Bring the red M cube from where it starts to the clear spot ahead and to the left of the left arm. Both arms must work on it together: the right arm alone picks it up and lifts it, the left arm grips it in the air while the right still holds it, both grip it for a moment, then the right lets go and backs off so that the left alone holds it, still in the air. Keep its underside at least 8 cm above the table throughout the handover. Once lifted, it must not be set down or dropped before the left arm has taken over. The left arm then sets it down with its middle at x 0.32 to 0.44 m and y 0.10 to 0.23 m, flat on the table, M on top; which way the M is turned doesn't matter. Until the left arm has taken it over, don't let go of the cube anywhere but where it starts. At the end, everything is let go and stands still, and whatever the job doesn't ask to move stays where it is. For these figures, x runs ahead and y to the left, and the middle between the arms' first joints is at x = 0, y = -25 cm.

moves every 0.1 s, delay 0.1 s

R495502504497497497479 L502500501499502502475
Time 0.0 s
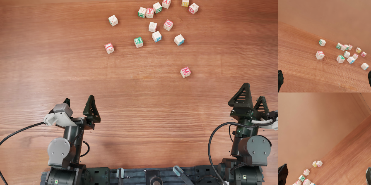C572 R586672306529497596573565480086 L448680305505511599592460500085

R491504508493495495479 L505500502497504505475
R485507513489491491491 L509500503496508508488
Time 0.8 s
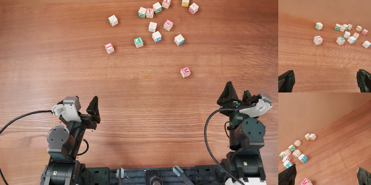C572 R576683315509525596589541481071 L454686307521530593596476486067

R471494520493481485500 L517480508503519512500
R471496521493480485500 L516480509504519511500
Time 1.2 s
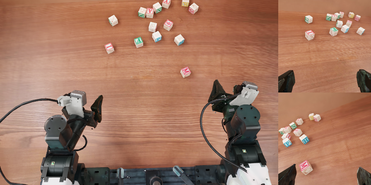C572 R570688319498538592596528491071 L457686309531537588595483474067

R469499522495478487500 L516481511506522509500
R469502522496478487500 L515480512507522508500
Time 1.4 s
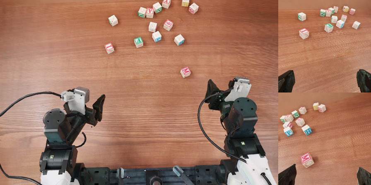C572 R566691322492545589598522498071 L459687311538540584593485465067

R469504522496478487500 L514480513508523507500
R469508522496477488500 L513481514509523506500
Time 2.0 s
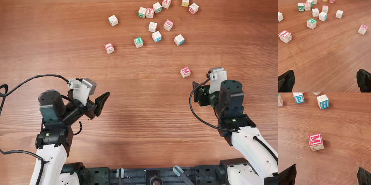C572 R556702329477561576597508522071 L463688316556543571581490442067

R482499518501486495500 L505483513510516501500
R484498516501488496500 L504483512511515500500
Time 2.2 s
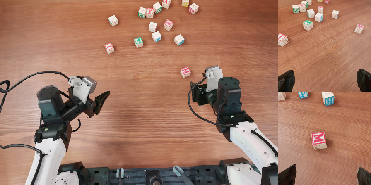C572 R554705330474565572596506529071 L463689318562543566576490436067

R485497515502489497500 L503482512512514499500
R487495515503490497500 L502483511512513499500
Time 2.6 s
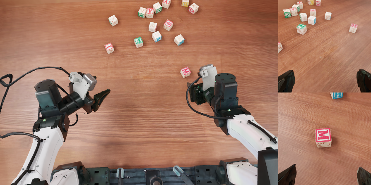C572 R552708331472568568594504534071 L464689320568540562570491429067

R489493515503492498500 L500483509510509499500
R490494515503493499500 L500484509510508499500
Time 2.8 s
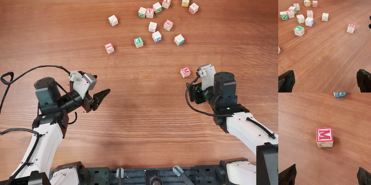C572 R551709333471569567593503537071 L464689321571538560567492426067

R491494513503494499500 L500486507509507499500
R491492512503495500500 L499485507508505499500
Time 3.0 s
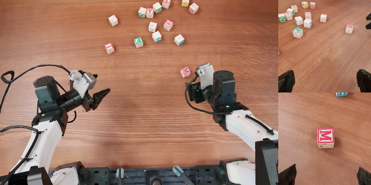C572 R551711333471570566592503538071 L464690321572537558565492424067

R492488512505496500500 L498483507508504500500
R492487512505496501500 L498483507508503500500
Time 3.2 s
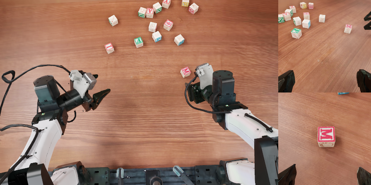C572 R551710333471570566592502538071 L464689321573537558564493424067

R493488511505496501500 L498484507507503500500
R493488511504496501500 L498486506506502499500
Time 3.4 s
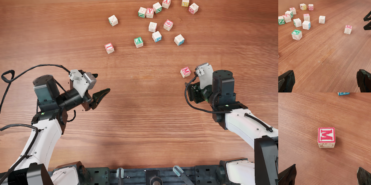C572 R551710334470569566592502539071 L464688321573536558564495423067

R494490509503497500500 L499489504505502499500
R496494505 L500494502
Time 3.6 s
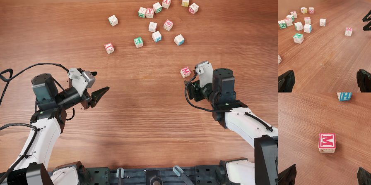C572 R550708336469567567591502541071 L464686322574534559563496423067

R498499501 L500496501
L499498501
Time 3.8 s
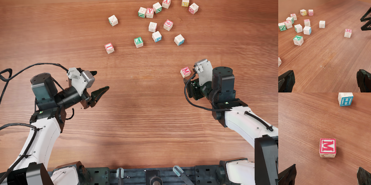C572 R549707336468567567591501542071 L464686322574533558562497422067

hold
hold
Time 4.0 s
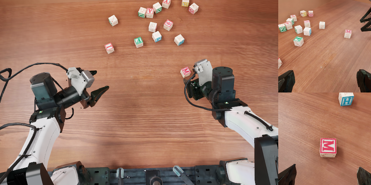C572 R549707336468567567591501542071 L464685322575533558562497422067

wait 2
R498510506
R496520512500501500500
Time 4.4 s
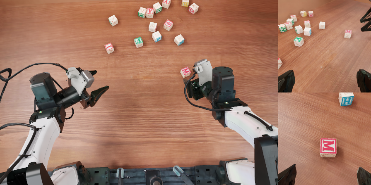C572 R549708337468567567591501542071 L463685322575532558562497422067

R497518510
R498517508
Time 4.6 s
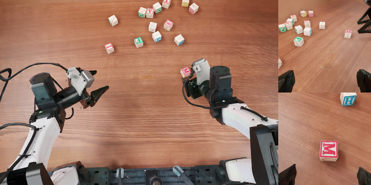C572 R547713339467567566590501543071 L463685322575532558562497422067

R499513511501503500500
R499514511501503500500
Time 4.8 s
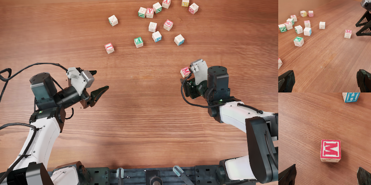C572 R546715340467567567590501544071 L463685322575532558562497422067

R501514509500504500500
R502511508500504500500
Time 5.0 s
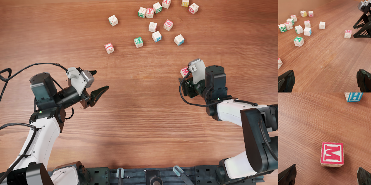C572 R545717341466567566590501544071 L463685322575532558562497422067

R502508508500504500500
R502507506500504500500
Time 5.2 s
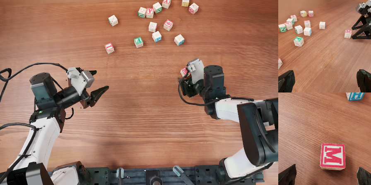C572 R545719342466567566590501544071 L463685322575532558562497422067

R502506506500504500500
R503507506500504500500
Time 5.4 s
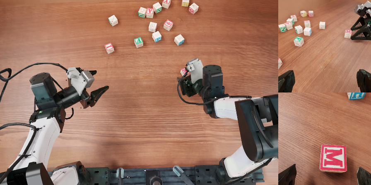C572 R544720343466567566590501544071 L463685322575532558562497422067

R503507507500504500500
R503505505500504500500
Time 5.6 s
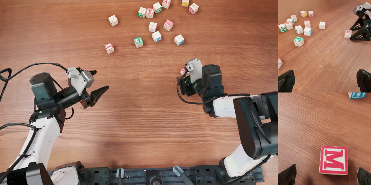C572 R544721344466567566590501544071 L463685322575532558562497422067

R504503503500504500500
R504501502501504500500
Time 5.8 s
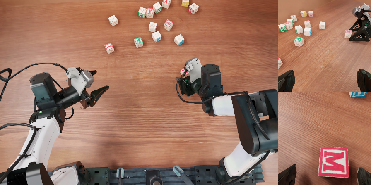C572 R544722344466567566590501544071 L463685322575532558562497422067

R504500502501504501500
R504501501500504500500
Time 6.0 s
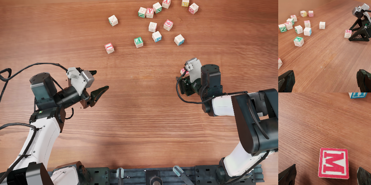C572 R544721345466566567590501544071 L463685322575532558562497422067

R505502500499504500500
R504502500499503500500
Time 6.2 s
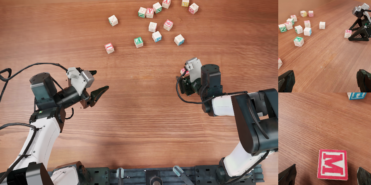C572 R545721345467567567590501543071 L463685322575532558562497422067

R503502500
R502501499
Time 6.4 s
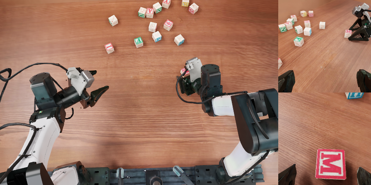C572 R545721345468567567591502542071 L463685322575532558562497422067

R502501500
hold
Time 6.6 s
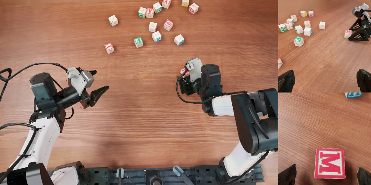C572 R545722345468567567591502541071 L463685322575532558562497422067

hold
R501500499500500500460
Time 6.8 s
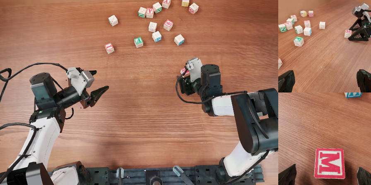C572 R545722345468567567591502541071 L463685322575532558562497422067

R501500499500500500460
R501500499500500500460
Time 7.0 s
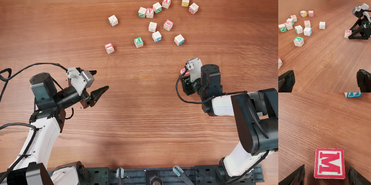C572 R545722345468567567591502541030 L463685322575532558562497422067

R500500499500500500468
R500500499500500500472
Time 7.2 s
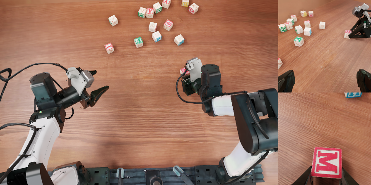C572 R545722345468567567591502541029 L463685322575532558562497422067

R500500499500500500472
R500500499500500500472
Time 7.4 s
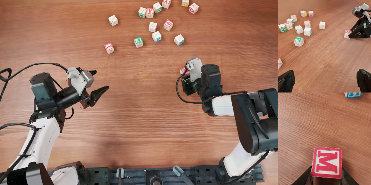C572 R545722345468567567591502541029 L463685322574533558562497422067

R499490499500497500490 L501502503499503502500
R498480498500493500490 L503503506498505504500
R493467496501487500490 L505504509499510507500
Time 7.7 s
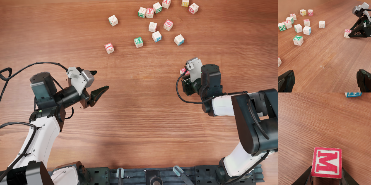C572 R545721342468570563590503543029 L463687323575536555561493421067

R487455499504481501490 L507503510501514509500
R479447502507475502490 L510503510503518510500
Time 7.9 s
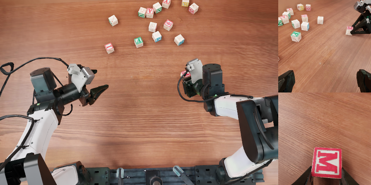C572 R545718341465572560588504547029 L463688325576540551558491419067

R473446501509471503490 L513502509506520509500
R468453496508468503490 L516501508508522508500
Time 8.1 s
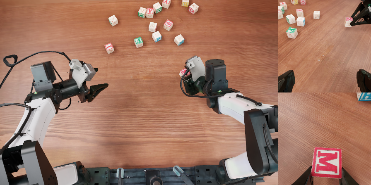C572 R542712341458572555582505557029 L464689327579544543552491415067

R465458493508468503490 L517500506508523506500
R462462492508467503490 L519499504508523504500
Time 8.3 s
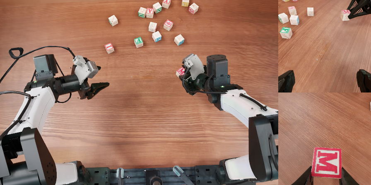C572 R537708339450572548573506568029 L465690328581548534543491410067

R460463491509467504490 L521498504508524502500
R456466490509467504490 L524498502508524500500
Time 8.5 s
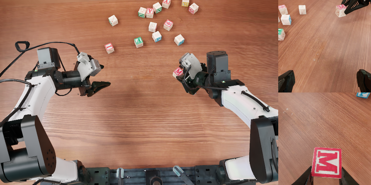C572 R533705338443572541564506577029 L467691329583549525534492406067

R453469488508466504490 L525498502509524498500
R451474488507467504490 L529498500508523496500
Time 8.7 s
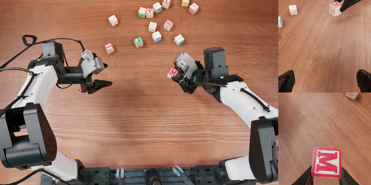C572 R526701336437571533551506586029 L470692329585550516523492403067

R451480489506468504490 L532498500508521494500
R464486492505476504490 L526497499507516494500
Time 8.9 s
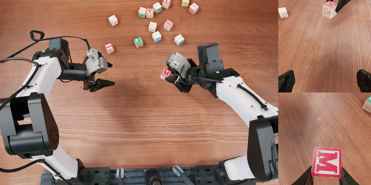C572 R517698334432570522535505594029 L474693330587549506510494401067

R468488494505479505490 L526498498506512494500
R471489495504482504490 L525498497504509494500
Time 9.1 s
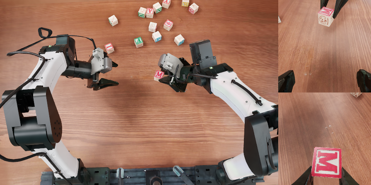C572 R515698334430569518529504595029 L476693330587548504506496400067

R470490495503483504490 L526498496502508495500
R473490496503485504490 L524498497501506495500
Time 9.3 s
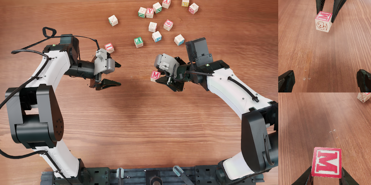C572 R509697333429569512521504598029 L480694330588548500502497400067

R476491497503487504490 L520498498501504495500
R479491497502488504490 L518498497499503495500
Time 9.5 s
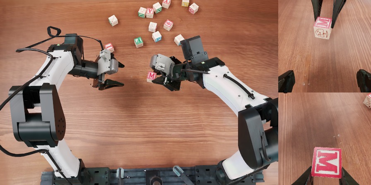C572 R507697333428569509516504599029 L482694330588548500500500400067

R481492497501489504490 L517499494497503495500
R485492498502492504490 L514499493496502495500
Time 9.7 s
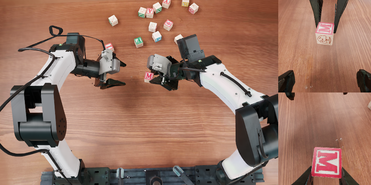C572 R505697333428569507514504599029 L483694331588547500499500400067

R486492498502492504490 L512498494497502496500
R485492497501492504490 L510498493496501496500
